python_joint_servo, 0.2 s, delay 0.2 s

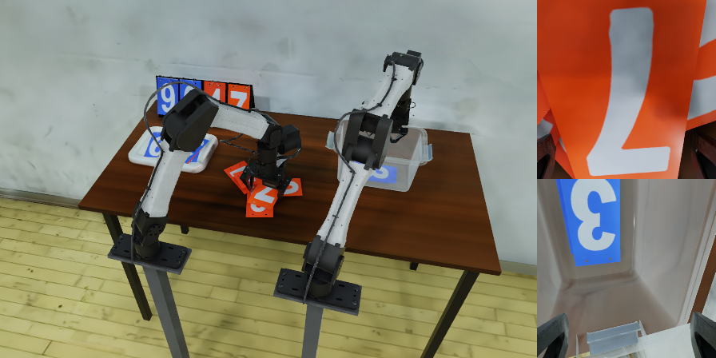R joints -15 134 146 -86 0 -107, 482 -358 188, 27 -7 -96, 96 4 27, 86. L joints -41 119 84 -56 -3 -32, 293 -14 18, 2 4 -100, -15 -99 -5, 96. Camera -619 -273 943, 71 19 -68, 26 -97 0
right.servo_j([-0.256, 2.337, 2.546, -1.493, -0.002, -1.863])
right.gripper.move(0.086)
left.servo_j([-0.716, 2.080, 1.473, -0.972, -0.047, -0.564])
left.gripper.move(0.096)

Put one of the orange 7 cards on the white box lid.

left.servo_j([-0.719, 2.078, 1.475, -0.971, -0.054, -0.567])
left.gripper.move(0.088)
